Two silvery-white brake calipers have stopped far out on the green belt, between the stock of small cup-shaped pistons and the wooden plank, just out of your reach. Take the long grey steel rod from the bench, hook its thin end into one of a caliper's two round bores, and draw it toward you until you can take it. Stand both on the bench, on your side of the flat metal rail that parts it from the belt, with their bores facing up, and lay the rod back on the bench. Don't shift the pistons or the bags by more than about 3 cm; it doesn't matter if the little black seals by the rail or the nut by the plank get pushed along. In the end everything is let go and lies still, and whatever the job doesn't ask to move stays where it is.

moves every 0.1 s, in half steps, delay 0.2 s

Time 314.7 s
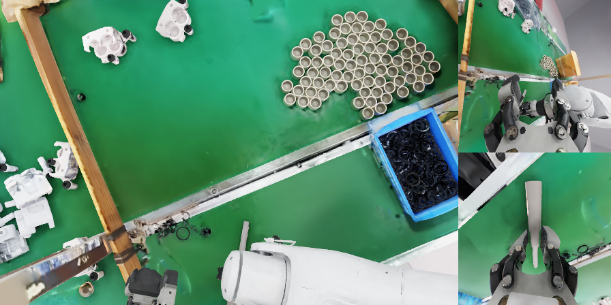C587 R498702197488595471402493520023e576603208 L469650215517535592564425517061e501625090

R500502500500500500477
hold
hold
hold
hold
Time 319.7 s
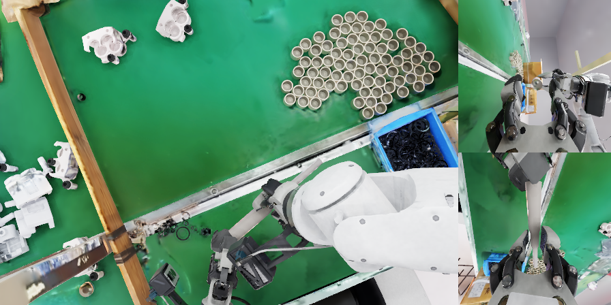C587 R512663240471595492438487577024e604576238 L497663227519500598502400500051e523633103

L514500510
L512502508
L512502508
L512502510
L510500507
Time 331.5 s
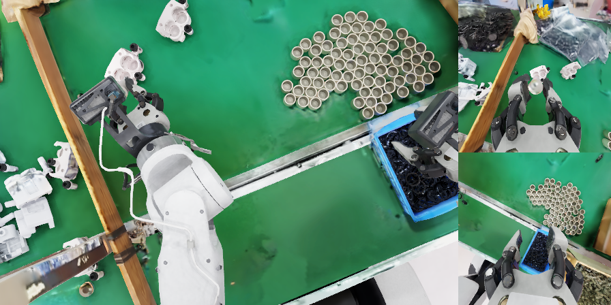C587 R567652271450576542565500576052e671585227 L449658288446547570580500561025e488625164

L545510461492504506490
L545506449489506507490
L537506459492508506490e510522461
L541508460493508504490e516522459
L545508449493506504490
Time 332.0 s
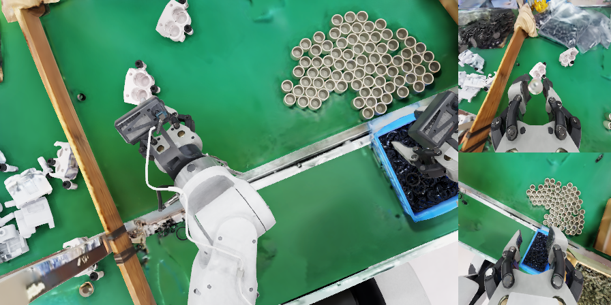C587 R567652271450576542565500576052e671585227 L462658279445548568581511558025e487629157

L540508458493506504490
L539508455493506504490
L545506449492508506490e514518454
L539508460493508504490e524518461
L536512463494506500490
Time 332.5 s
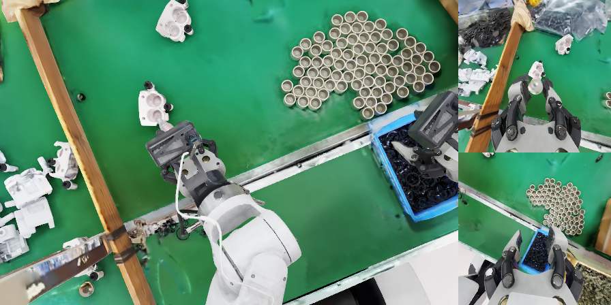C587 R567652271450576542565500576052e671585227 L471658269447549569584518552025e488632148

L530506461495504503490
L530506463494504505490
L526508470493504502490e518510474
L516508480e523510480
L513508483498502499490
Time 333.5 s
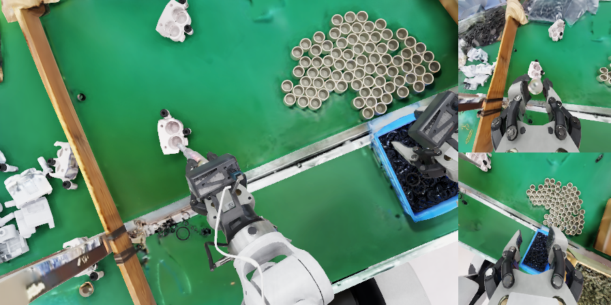C587 R567652271450576542565500576052e671585227 L483658257450552569586524544025e494636138

L511508484
L505506491
L502506494
L502506494
L504506495
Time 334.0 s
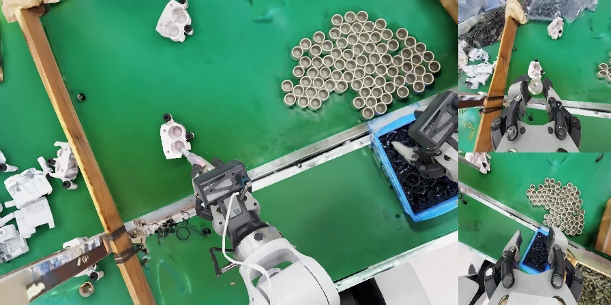C587 R567652271450576542565500576052e671585227 L484659255450551570586526543025e496637136

L504504495
L503504497
L501504498
L501502498
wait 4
L502482501
L505466504
L518432497
L528408490502502501490
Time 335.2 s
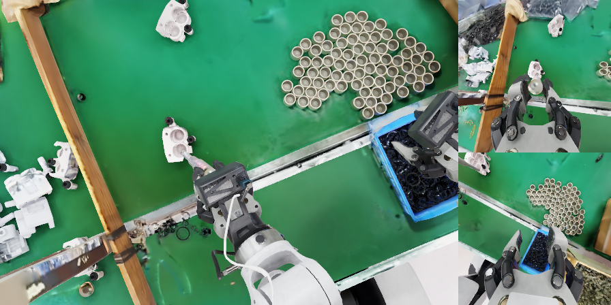C587 R567652271450576542565500576052e671585227 L485658254450553568586526544025e496637136

L525410526505508497490
L510422564508512494490
L490448576508510494490e508492557
L478470575507508496490e510492549
L476486572506508495490
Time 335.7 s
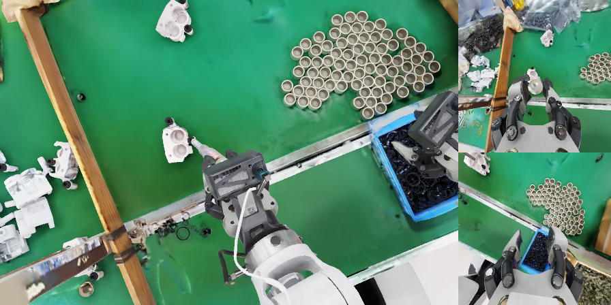C587 R567652271450576542565500576052e671585227 L490641260456553572590523538025e495635144

L481488549505504497490
L481486549505504497490
L483488564504508495490
L476480574506508495490
L481482551505504497490
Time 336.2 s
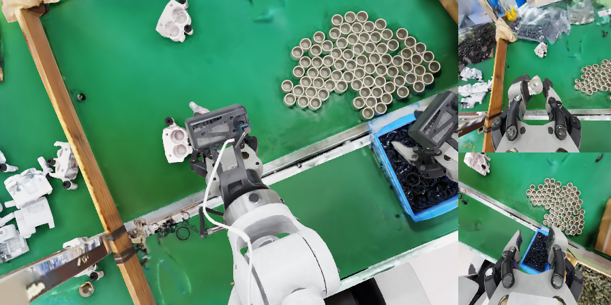C587 R567652271450576542565500576052e671585227 L487640275464553577593518532024e496633153

L483486549505504497490
L485490564506508495490
L478484575506508495490
L481484551505504497490
L484492545505504497490
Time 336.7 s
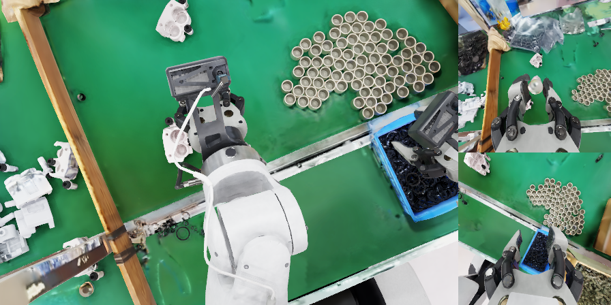C587 R567652271450576542565500576052e671585227 L484638290471551581596513526024e495628163

L486504552503506497490
L485502550
L485498542503502497490
L492496533503504497490
L490498526
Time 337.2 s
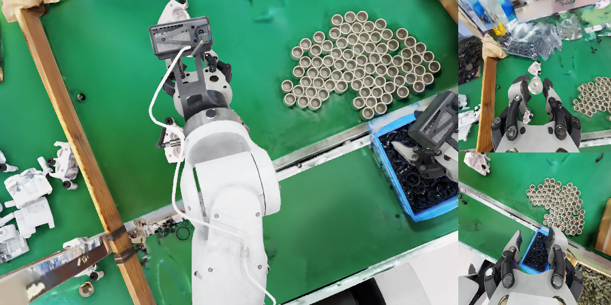C587 R567652271450576542565500576052e671585227 L480639302476550583597510522024e495623172

L493498523
L496498520502502499490
L495498517
L495496517
L497496518
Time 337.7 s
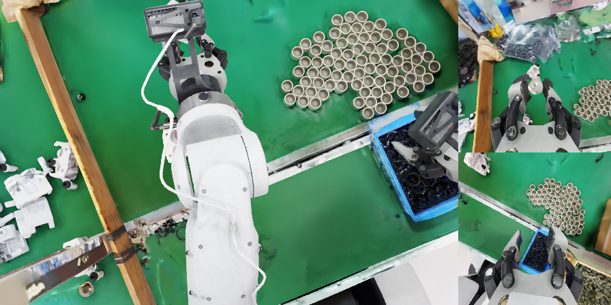C587 R567652271450576542565500576052e671585227 L479642307478550584597509520024e495620176

L497496516504502499490
L497494511
L496492505
L499488504
L499488504
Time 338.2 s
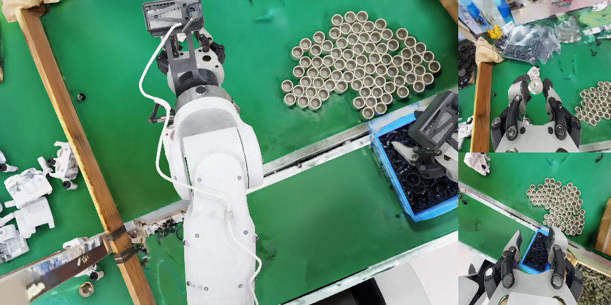C587 R567652271450576542565500576052e671585227 L478643310479550584598509520024e496619178

L499490504
L499490504
L499492504
L499494502
hold
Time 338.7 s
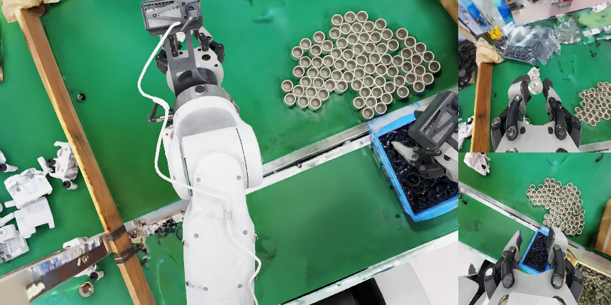C587 R567652271450576542565500576052e671585227 L478642310479549584598509520024e496618178

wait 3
L497520511
L495540524503502503490
L493552523
L494552519
L496536513
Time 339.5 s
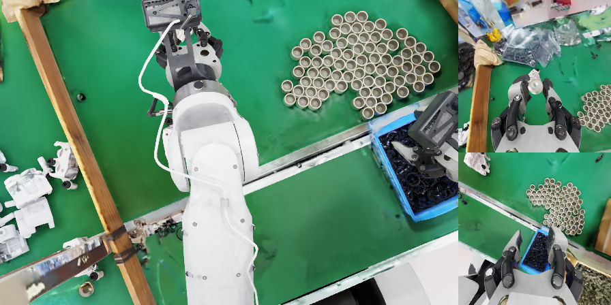C587 R567652271450576542565500576052e671585227 L477646313479547586598509519024e496617180

L498526512
L497524511
L498516506
L497514503
L498514506
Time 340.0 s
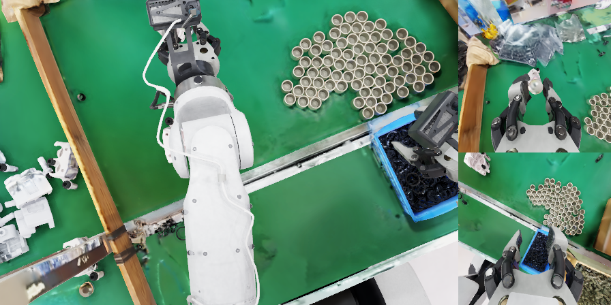C587 R567652271450576542565500576052e671585227 L476654317479547586598510519024e498612184

L498516506
L499510504
L499510504
L501512504
L501514504
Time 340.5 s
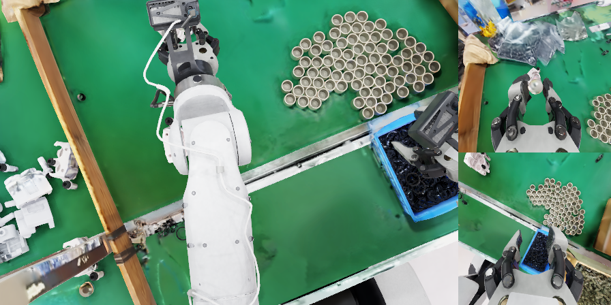C587 R567652271450576542565500576052e671585227 L476657318479547586598510519024e499610187

L499510502
hold
hold
hold
hold
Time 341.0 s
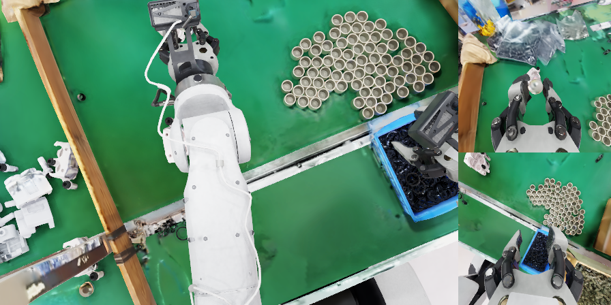C587 R567652271450576542565500576052e671585227 L476659318479547585598510519024e500609188

L515500479498502499490
L527500460496502499490
L532506441498502499490
L535510433498504499490
L527510445
L525510445501502498490
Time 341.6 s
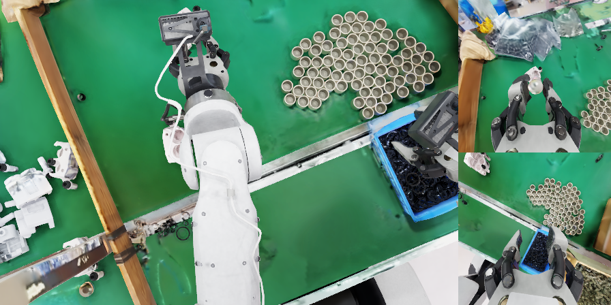C587 R567652271450576542565500576052e671585227 L481658311481549585598508517024e499619178

L526510435503502497490
L524512440
L525514439501504496490
L528508433501504496490
L523510444499504496490
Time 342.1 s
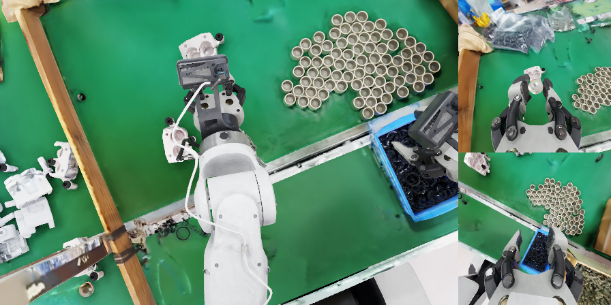C587 R567652271450576542565500576052e671585227 L488658297484547587599506515024e499630163

L524512442497504495490
L526508435498504493490
L521508446497502495490
L519508445497502495490
L523506436500504494490
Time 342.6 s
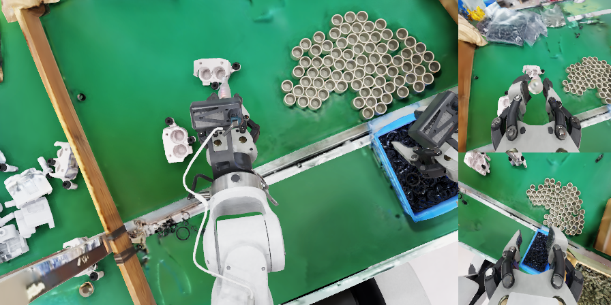C587 R567652271450576542565500576052e671585227 L494659283489547587599501512024e499635148

L521510446500502494490
L521510446497502495490
L523506436498504493490
L520506448498502493490
L516510453497502495490
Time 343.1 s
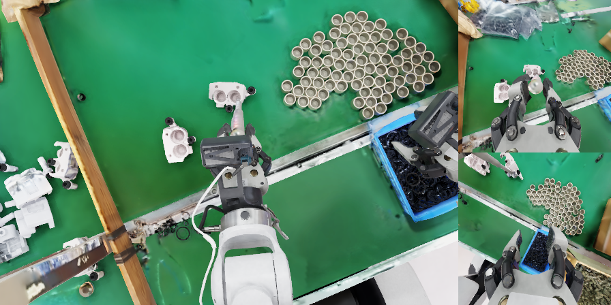C587 R567652271450576542565500576052e671585227 L500658270494547588599496509024e500638136

L516506453
L516508455499502496490
L515508463
L509508476
L508506480498502499490
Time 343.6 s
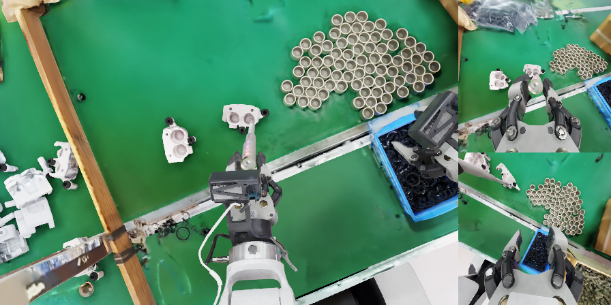C587 R567652271450576542565500576052e671585227 L504659259498548588599491508024e501638125

L508506480499502498490
L508506480
L506506481
L506506481498502499490
L506506481
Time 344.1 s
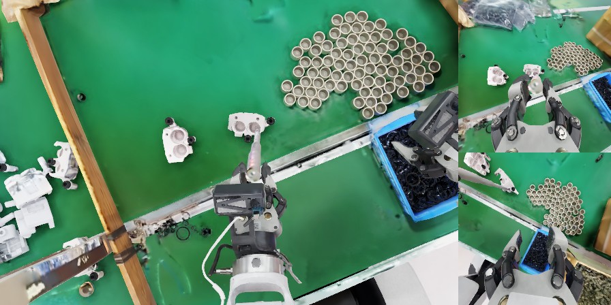C587 R567652271450576542565500576052e671585227 L506659255499548588599490507024e501637121

L505506483499500498490
L503506489
L502506494
L501506496
L501506496
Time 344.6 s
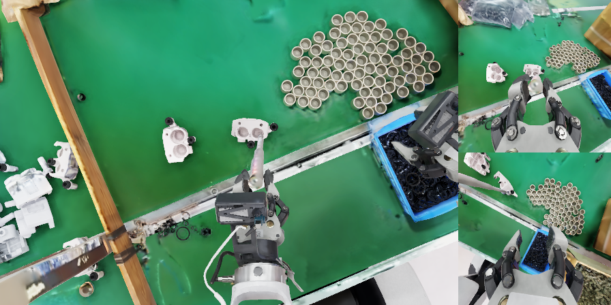C587 R567652271450576542565500576052e671585227 L507659252500548588599489506024e501637118

L501506496
L501506496
L501504496
L501504498
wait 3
L495484496
L489468497
L485436481
L483414466
L498428451506512500490
L513454441510524501490
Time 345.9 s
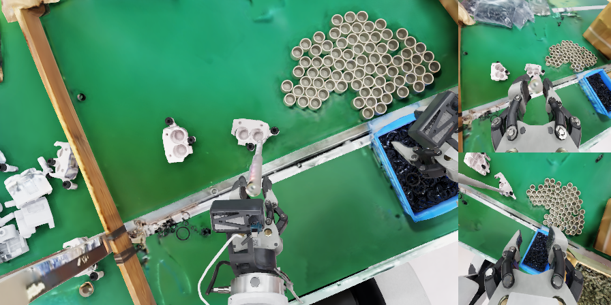C587 R567652271450576542565500576052e671585227 L506652249501549587599488506024e499636116

L520496441510530501490
L526520447513534500490
L526534449510534501490
L524538449508534500490
L525534451511534499490
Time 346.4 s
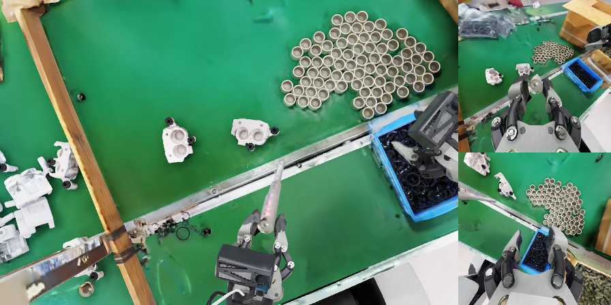C587 R567652271450576542565500576052e671585227 L512646235524540588597488479024e492629101

L525534451511534499490
L528534450511534499490
L526534449510534501490
L530534450509536498490
L531532451509536498490
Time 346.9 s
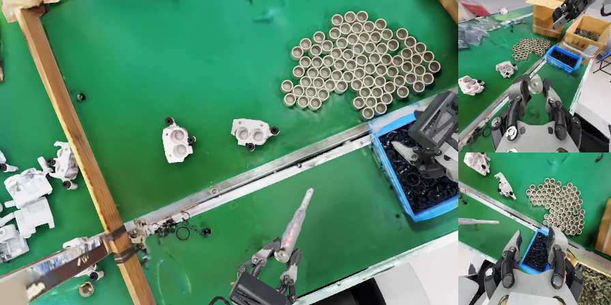C587 R567652271450576542565500576052e671585227 L520654223552531580585492448024e484621094

L530530455511534499490
L530528455513534498490
L528532454511534497490e448484534
L524536455509534498490e441482543
L501550461503524505490
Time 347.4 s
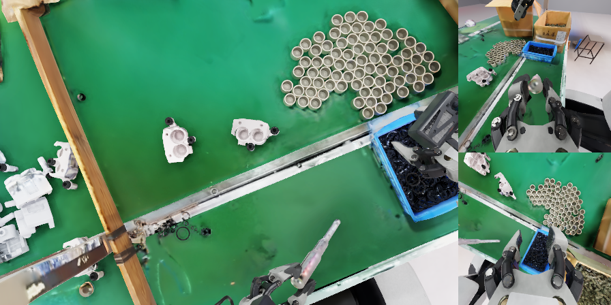C587 R567652271450576542565500576052e671585227 L529663209576522561563498423024e477619097

L483558472498512508490
L483540487498504506490
L481538488492502512490e471480512
L472554481485500521490e464472510
L473554479483502528490
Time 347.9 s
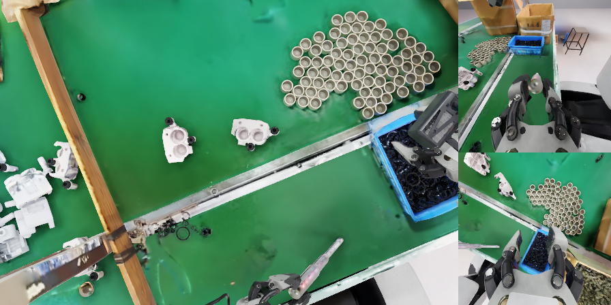C587 R567652271450576542565500576052e671585227 L528673202583524550552501414024e470616103

L480544482483502530490
L483546487483502528490
L481554486484500526490
L488536490488500517490e486492512
L495528494492500512490e485492514
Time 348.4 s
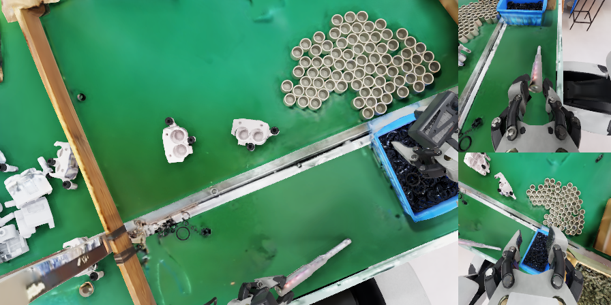C587 R567652271450576542565500576052e671585227 L521687198573552544551501414024e465612104

L492534493492502514490
L492534493492502514490
L493526496493500510490
L494518498496500507490
L497516497496500507490
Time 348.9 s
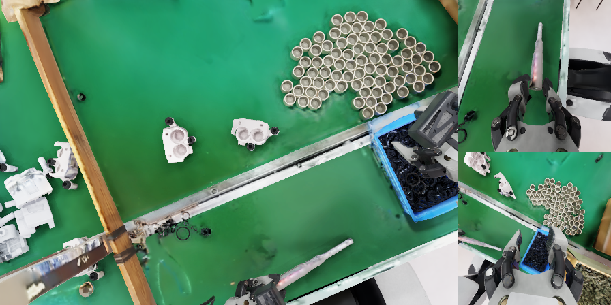C587 R567652271450576542565500576052e671585227 L519695196566564539551501414024e463612106

L496516499496500507490
L496514499496500505490e493498510
L496514499496500505490e492496512
L492516498496502507490
L494512498496500505490
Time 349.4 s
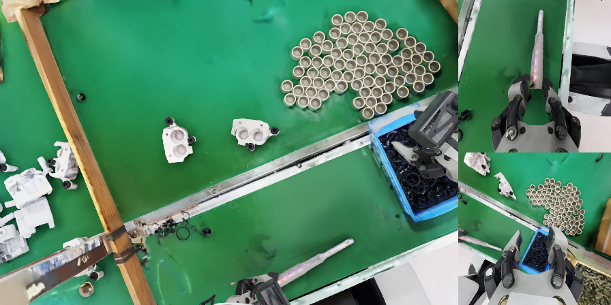C587 R567652271450576542565500576052e671585227 L518698196563569537551500414024e463612107

L496506499
hold
L498502499500500500521
L498502499500500500521
L498502499499500502517
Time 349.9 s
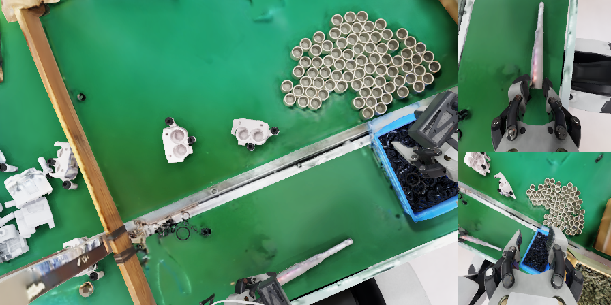C587 R567652271450576542565500576052e671585227 L518700195561571536551500414025e463612108

hold
hold
hold
hold
hold
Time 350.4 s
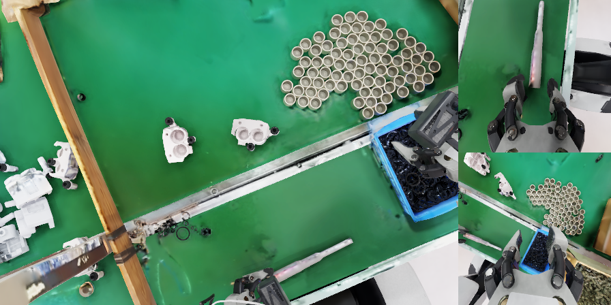C587 R567652271450576542565500576052e671585227 L517700195560571536551500414044e463612108

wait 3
R491506502501498502540 L500476500
R481512501501494502540 L500450500
R475518499499492502536 L495434503
R471520498500492500517 L494430507502498501500
R473520498500492500507 L493432508502496501500
R465524498499488502500 L478448525500486500540
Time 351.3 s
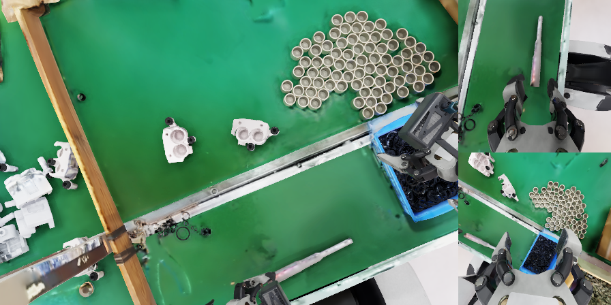C587 R563654271447575541562501579098e669586228 L517690196560571536551500414044e460608106

R462528501501486502500 L464464543498476501540
R469526499501490502500 L465476540499480502540
R467526498500490500500 L466486544499478502526
R459530498500486500500 L456496556497472503514
R465524498501488502500 L467496548499478502500
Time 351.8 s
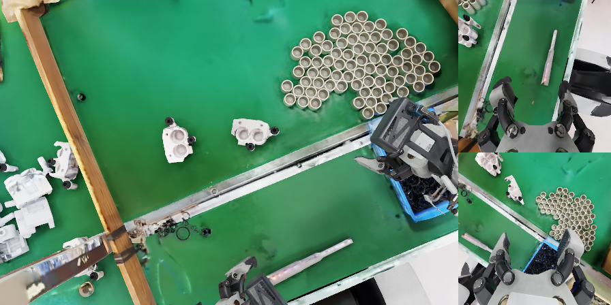C587 R555660271442573536554501584101e663589231 L511680203554572544564499423093e457603106

R467526498499490502500e475524505 L465498548502478501500
R461530499499486502500 L458500556500472500500
R465522498499490502500 L465498548499476502500
R466522500501490502500 L465496548499478502500
R458528500501486502500 L459498554498472499500
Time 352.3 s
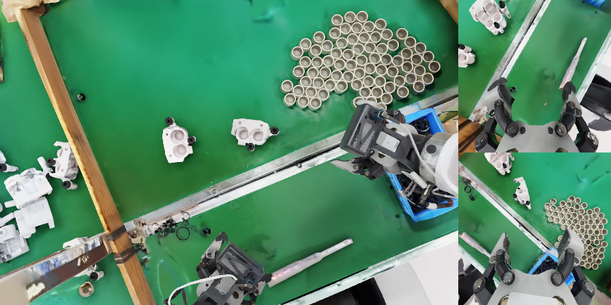C587 R545666271437572529543502590101e655593234 L502680215541574553580499440102e459608108

R469526499500490500500 L465496548500476500500
R467524498500490500500 L467496548500478500500
R459528498501486502500 L458498556499472502500
R467526498501490502500 L465496548500478500500
R469528499500492500500 L467496547500478500500
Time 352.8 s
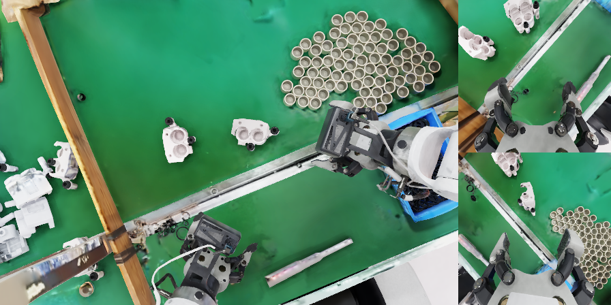C587 R535671271433571523533502594101e647596235 L493681227528575560591499459102e463615113

R460530501500490500500 L456498556499470502500
R467524498502490501500 L467496548500478500500
R471524500502492501500e470522495 L469498547500480500500
R468526501499494502500e464526493 L459504554498474501500
R467524498498494501500 L465504552498478501500
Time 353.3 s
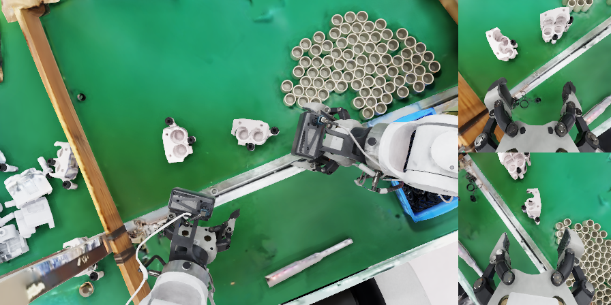C587 R527678271431570517525501597101e638600236 L484680239514576563598500479102e467621121

R475518501 L470506552500482500500
R479514502502498501500 L472510546500484500500
R484514499500496500500 L476510539500488500500
R487512496 L482508532500490500500
R490508499 L484508526500492500500
